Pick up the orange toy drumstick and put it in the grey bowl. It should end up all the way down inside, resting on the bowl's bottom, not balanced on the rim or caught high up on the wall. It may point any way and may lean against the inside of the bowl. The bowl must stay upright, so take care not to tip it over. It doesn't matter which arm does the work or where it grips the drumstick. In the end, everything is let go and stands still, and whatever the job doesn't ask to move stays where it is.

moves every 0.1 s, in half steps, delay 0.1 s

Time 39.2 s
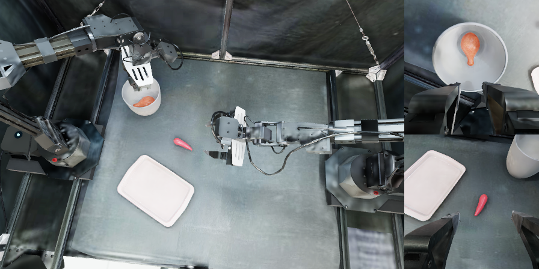C571 R503678306422561514507486599066 L450680349484598493459500591026

hold
L502496500
hold
L502496500
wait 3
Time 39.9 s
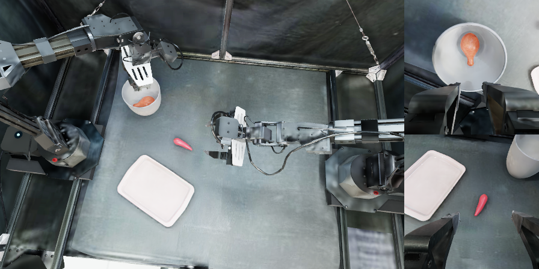C571 R503678306422561514507486599066 L450679349484599493460500592026

hold
hold
hold
hold
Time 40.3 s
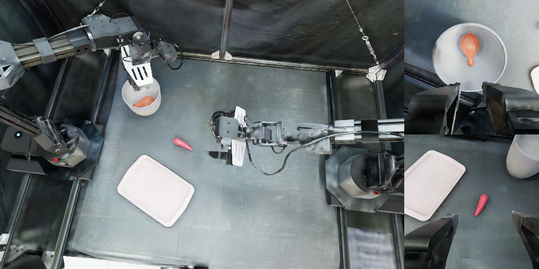C571 R503678306422561514507486599066 L450679349484599493460500592026

hold
hold
hold
hold
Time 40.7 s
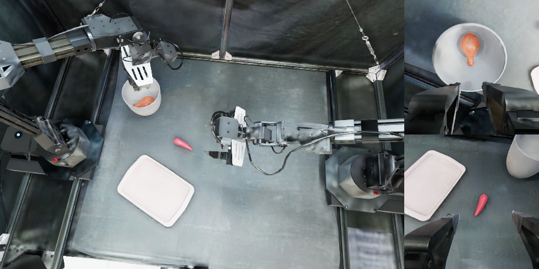C571 R503678306422561514507486599066 L450679349484599493460500592026

done
